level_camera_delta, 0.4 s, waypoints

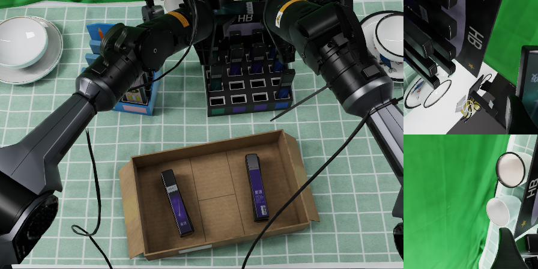R 101 581 472, -19 67 72, 16 75 -65, 39. L 34 615 495, 59 46 66, -15 -74 65, 22. Camera 851, -1 92 39, 100 1 0

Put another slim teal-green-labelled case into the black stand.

R498501500500499500496 L500501499500500500478
